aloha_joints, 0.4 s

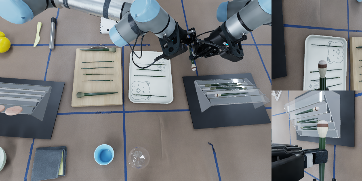R joints 27 -24 65 -43 121 89, 397 265 225, -10 69 -72, 0 -72 -69, 29. L joints -52 -102 -110 -122 -138 -68, 445 281 221, -1 -44 -90, -1 -90 44, 10. Camera 847 -13 808, -40 8 -91, 6 100 6
[-0.915, -1.782, -1.914, -2.124, -2.408, -1.183, 0.11, 0.470, -0.426, 1.143, -0.746, 2.120, 1.554, 0.33]

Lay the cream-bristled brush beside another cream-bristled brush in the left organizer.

[-0.936, -1.777, -1.936, -2.100, -2.423, -1.170, 0.00, 0.483, -0.442, 1.180, -0.769, 2.131, 1.554, 0.33]
